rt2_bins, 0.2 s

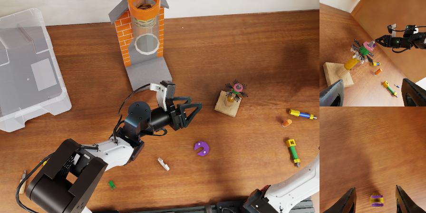R 397 -610 79, 69 -20 -70, -27 -96 2, 40. L 308 -93 174, 37 -93 -8, -64 -31 70, 58. Camera 23 29 893, 37 -3 -93, -8 -100 0

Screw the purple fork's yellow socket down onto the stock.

0 128 128 127 128 128 128 156 129 127 128 128 127 129 106
